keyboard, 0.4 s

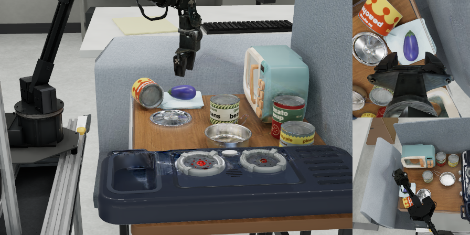R 22 376 1203, -1 100 1, 37 -1 93, 50. Camera 468, 0 39 92, 100 0 0

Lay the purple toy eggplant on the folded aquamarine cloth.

esc
